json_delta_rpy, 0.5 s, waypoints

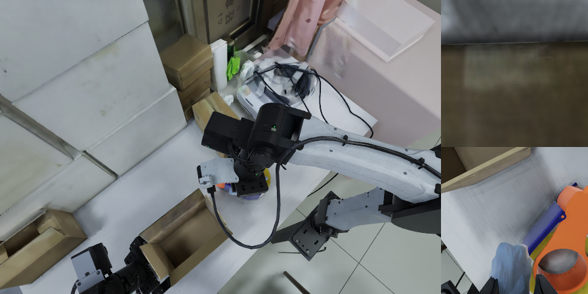R 226 -136 198, 3 20 -98, 86 -51 -8, 21. L 243 100 56, -6 -71 -70, 100 -9 0, 95. Camera 145 -5 750, 30 -28 -91, -69 -73 0

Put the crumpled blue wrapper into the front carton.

{"right": {"position": {"x": 13.4, "y": 130.9, "z": 4.1}, "rotation": {"roll": -1.2, "pitch": -3.9, "yaw": 22.6}, "grip": 0.18}, "left": {"position": {"x": -1.5, "y": 2.4, "z": -1.7}, "rotation": {"roll": 0.8, "pitch": 0.2, "yaw": -0.1}, "grip": 0.90}}
